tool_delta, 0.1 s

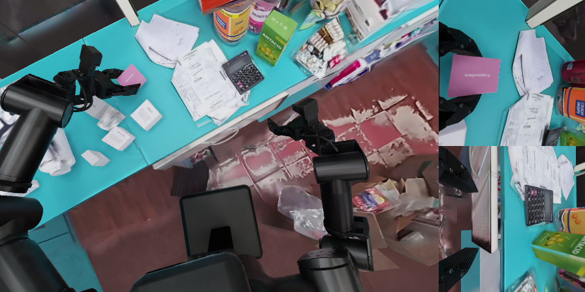R 228 779 242, -35 71 61, 87 0 49, 103. L -341 738 357, 42 77 48, 75 0 -66, 71. Camera 769, -1 99 14, 100 1 0

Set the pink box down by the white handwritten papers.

R500500500500500500500 L487501512500499500489
